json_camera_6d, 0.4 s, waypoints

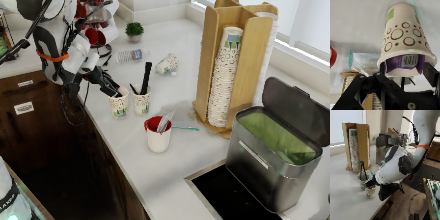R -188 -74 1138, 63 49 61, -29 -58 76, 62. Camera 749, 1 -80 -61
{"arm": {"position": [-0.188, -0.074, 1.138], "rotation": [-0.723, 0.652, 0.227, -0.285, -0.582, 0.762], "gripper": 0.062}}

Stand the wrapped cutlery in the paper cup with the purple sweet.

{"arm": {"position": [-0.188, -0.080, 1.136], "rotation": [-0.720, 0.656, 0.224, -0.290, -0.579, 0.762], "gripper": 0.071}}
